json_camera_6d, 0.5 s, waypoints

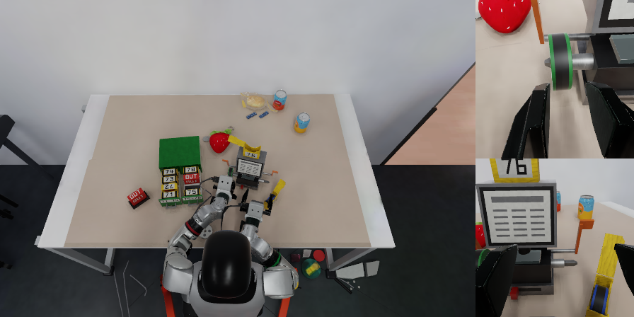R 79 129 1043, 25 -84 48, 97 23 -11, 79. L -34 92 1154, 21 -54 82, 97 22 -10, 28. Camera 1107, 2 -51 -86
{"right": {"position": [0.079, 0.129, 1.043], "rotation": [0.020, -0.496, -0.868, 0.968, 0.227, -0.107], "gripper": 0.079}, "left": {"position": [-0.034, 0.092, 1.154], "rotation": [0.123, -0.815, -0.567, 0.971, 0.218, -0.103], "gripper": 0.028}}

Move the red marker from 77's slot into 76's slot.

{"right": {"position": [0.079, 0.129, 1.043], "rotation": [0.019, -0.496, -0.868, 0.968, 0.227, -0.108], "gripper": 0.079}, "left": {"position": [-0.128, 0.073, 1.126], "rotation": [0.036, -0.906, -0.421, 0.999, 0.043, -0.008], "gripper": 0.058}}
